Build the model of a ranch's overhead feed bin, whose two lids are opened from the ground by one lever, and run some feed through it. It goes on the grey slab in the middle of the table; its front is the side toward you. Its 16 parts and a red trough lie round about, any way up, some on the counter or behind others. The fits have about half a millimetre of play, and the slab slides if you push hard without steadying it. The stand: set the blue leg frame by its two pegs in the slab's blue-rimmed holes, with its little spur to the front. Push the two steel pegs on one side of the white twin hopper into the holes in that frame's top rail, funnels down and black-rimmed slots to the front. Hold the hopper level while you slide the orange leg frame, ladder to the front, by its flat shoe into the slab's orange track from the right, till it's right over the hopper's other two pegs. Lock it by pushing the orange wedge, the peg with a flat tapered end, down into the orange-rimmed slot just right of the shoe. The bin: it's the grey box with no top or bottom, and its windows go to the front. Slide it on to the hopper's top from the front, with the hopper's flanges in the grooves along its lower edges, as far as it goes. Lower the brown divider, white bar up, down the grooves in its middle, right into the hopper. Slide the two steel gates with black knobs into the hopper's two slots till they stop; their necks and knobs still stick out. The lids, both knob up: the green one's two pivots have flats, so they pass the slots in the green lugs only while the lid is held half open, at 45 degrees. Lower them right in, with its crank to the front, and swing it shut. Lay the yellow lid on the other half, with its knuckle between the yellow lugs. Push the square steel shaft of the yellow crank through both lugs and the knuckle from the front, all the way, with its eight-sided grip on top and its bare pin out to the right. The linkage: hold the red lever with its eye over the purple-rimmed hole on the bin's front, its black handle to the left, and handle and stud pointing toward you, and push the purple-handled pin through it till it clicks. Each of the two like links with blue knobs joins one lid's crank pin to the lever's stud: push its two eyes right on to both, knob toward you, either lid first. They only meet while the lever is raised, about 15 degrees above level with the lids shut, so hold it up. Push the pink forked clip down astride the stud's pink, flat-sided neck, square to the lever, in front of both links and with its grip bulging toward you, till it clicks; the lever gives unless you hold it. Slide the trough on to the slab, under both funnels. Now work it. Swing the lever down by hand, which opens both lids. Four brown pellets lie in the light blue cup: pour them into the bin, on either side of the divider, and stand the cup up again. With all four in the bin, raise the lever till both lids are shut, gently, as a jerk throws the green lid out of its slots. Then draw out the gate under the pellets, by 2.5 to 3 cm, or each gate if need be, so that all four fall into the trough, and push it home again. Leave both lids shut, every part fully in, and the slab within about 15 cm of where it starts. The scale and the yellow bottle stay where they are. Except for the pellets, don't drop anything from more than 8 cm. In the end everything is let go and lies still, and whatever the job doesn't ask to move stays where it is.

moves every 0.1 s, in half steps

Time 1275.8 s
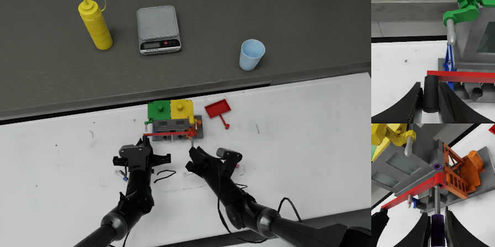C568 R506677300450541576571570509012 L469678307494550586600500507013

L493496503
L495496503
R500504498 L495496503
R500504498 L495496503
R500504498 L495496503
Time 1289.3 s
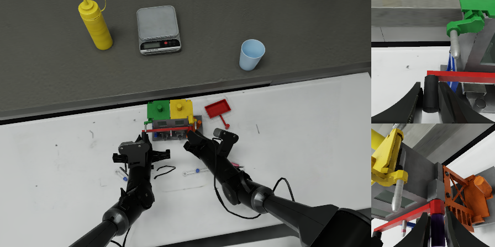C568 R504677313450541576570571508012 L468678310492548587600499510013

R498498500500500500514
R498498500500500500510
R498498498500500500506
R484502483500494498500
R481504479500492498500
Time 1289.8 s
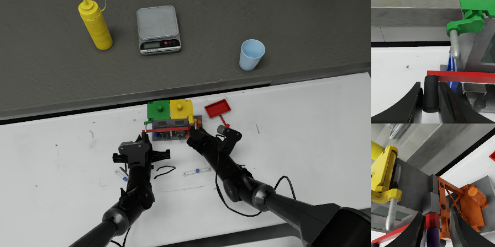C568 R507676316453540579569572505021 L468678310492548587600500510013

R481504481498492498500
R490500476498494498500
R498494473498494498500
R511488467
R520486463
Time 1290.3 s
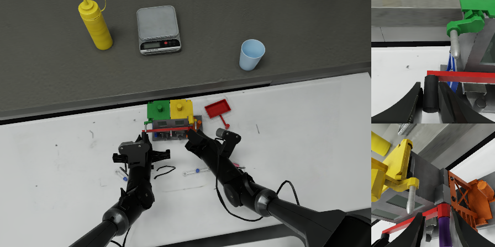C568 R505673312450539578569572508021 L468678310492548587600500510013

R525494459486500500500
R527506458475502502500
R524520461465506506506
R520530465456508511506
R519534469451510512507
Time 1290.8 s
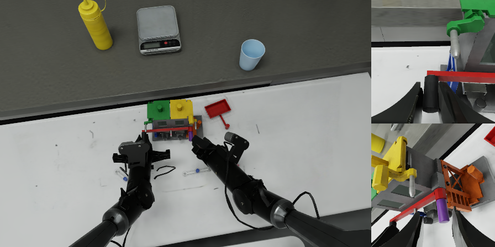C568 R509671305450548572565576495027 L468678310492548587600500510013

R519536471449512512505
R516532474449512512506
R512528476449514512500
R512524478449514512506
R510526475450514510505
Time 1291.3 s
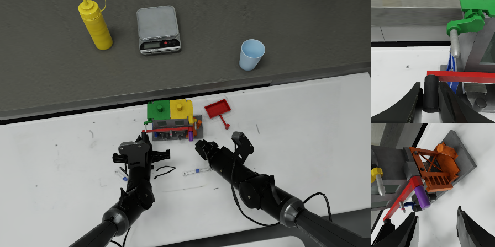C568 R512674301451563560556576466036 L468678310492548587600500510013

R510526473450516510506
R510528473448516508500
R511528471448518506506
R513528472447516504500
R515530470447516502500
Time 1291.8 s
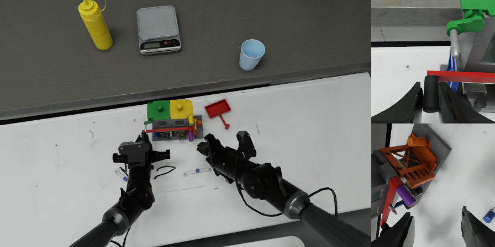C568 R514675298452575546545566440044 L468678310492548587600500510014

R515532468447516502500
R514534466443518501500
R512538463441520501500
R508538463439520498500
R506538462439518498500
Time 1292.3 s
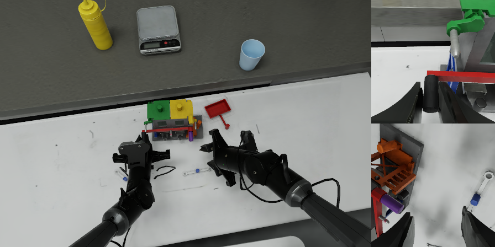C568 R515676296454584531534548419044 L468678310492548587600500510014

R502538464440518496500
R498540463440516494500
R494542461438516492500
R496542459441512491500
R498540459449510492500
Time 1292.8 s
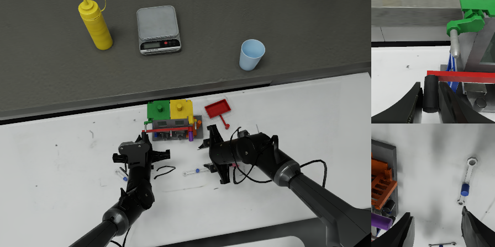C568 R513679295457589514525526407044 L468678310492548587600500510014

R503538456455506491500
R503536454457504491500
R506536452457504491500
R506534452459504491500
R507528455465502492500
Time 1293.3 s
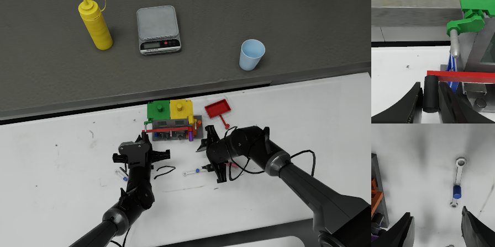C568 R513683294461592503522513403044 L468678310492548587600500510014

R507520457470500495500
R507518457474500496500
R507516459474500496500
R507516459474500496500
R507516457474500496500
R508514461476498496500
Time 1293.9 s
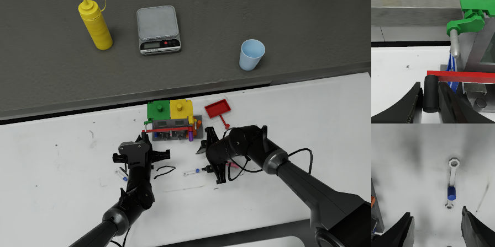C568 R513685293462592498521507403044 L468678310492548587600500510014

R507508469482498497500
R505506479488498498500
R502504486494500499500
R501502492
R503502494
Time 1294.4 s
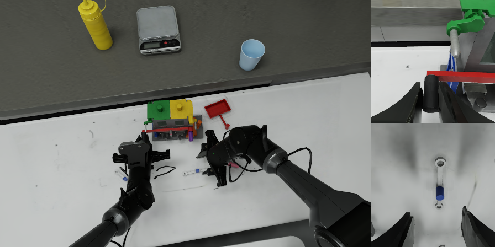C568 R513685290462592493522501402044 L468678310492548587600500510014

R503502494
R503502496
hold
hold
hold
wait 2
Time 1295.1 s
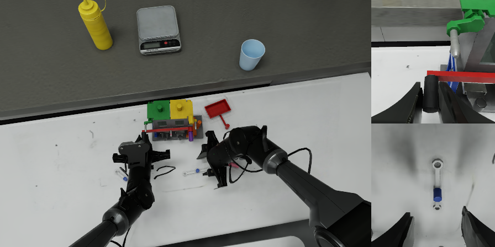C568 R513686289463592492522500402044 L468678310492548587600500510014

R494516497500498500487
R486532496500498500487
R483544495500498500493
R480546499
R486532502
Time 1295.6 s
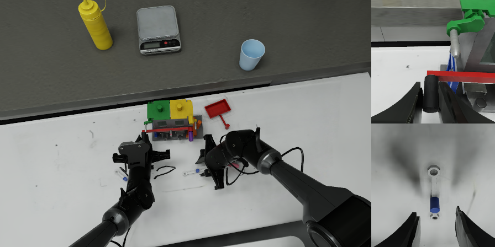C568 R512692288463592490521498402032 L468678310492548587600500510014

R486528502
R488526500
R488526500
R492518501
R491516503
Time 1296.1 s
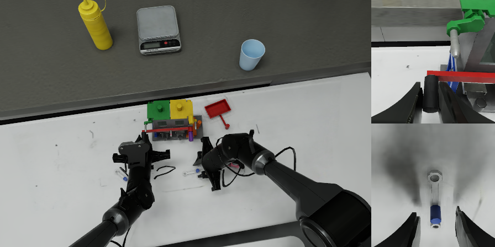C568 R510696288463592491521499402032 L468678310492548587600500510014

R492516501
R490518500
R490518500
R492516501
R494512501
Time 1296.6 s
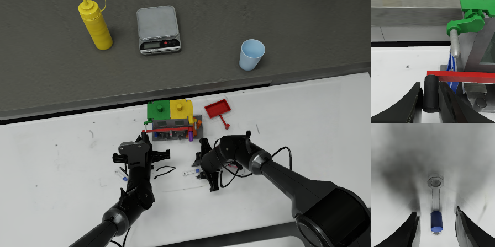C568 R510698288463592491521498402032 L468678310492548587600500510014

R494508501
R496504501
R496504501
R496502501
R496502501
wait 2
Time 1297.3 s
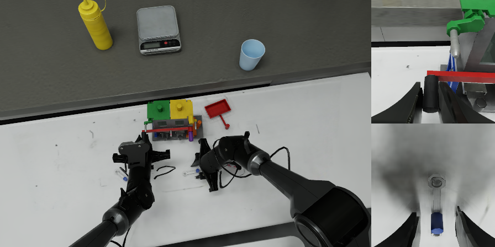C568 R509699288463592491522499402032 L468678310492548587600500510014

hold
hold
hold
R500500500500500500468
R500500500500500500468
R500500500500500500482
